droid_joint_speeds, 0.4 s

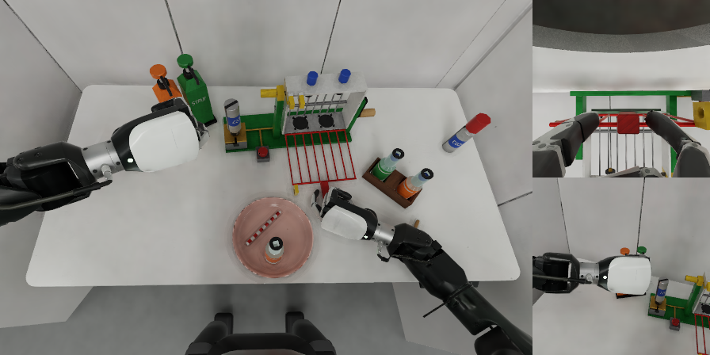R joints -11 -42 36 5 -126 3 -40, 407 -185 30, 94 7 -34, -7 100 1, 42, tips 4 118 185, 6 182 179, 0 118 110, -25 125 117, -49 124 113. L joints -72 69 -82 -28 69 3 -1, 458 138 260, 82 0 -57, 1 -100 0, 37, tips 5 121 190, 5 176 186, 10 119 114, 34 124 118, 58 125 113. Camera 151 2 717, 40 -3 -92, -2 -100 3

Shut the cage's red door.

[0.00, 0.00, 0.00, 0.00, 0.00, 0.00, 0.00, 0.58, 0.000, 0.000, 0.000, 0.000, 0.000, 0.000, 0.000, 0.000, 0.000, 0.000, 0.000, 0.000, 0.000, 0.000, 0.000, 0.00, 0.00, 0.00, 0.00, 0.00, 0.00, 0.00, 0.56, 0.000, 0.000, 0.000, 0.000, 0.000, 0.000, 0.000, 0.000, 0.000, 0.000, 0.000, 0.000, 0.000, 0.000, 0.000]
